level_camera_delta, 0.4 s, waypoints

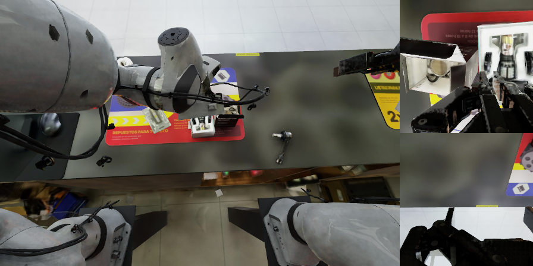R 375 333 291, -1 89 46, -100 2 -6, 88. L 43 595 326, 27 96 1, -96 27 -6, 13. Camera 711, 2 93 36, 100 -2 0

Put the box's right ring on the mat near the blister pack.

L502554502500500500499
